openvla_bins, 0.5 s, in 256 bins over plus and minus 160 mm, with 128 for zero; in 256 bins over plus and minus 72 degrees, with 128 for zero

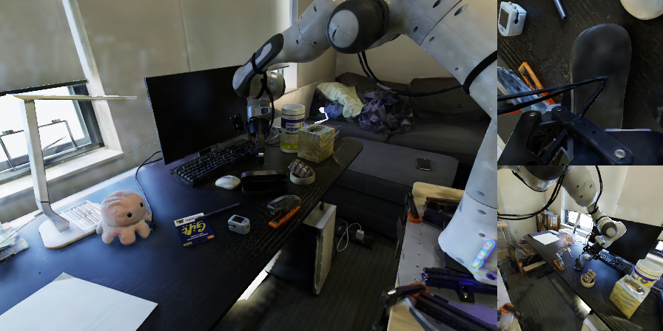R 43 1 955, 2 99 -14, 1 14 99, 82. Camera 506, -5 -90 -44

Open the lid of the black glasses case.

128 128 128 128 127 128 237
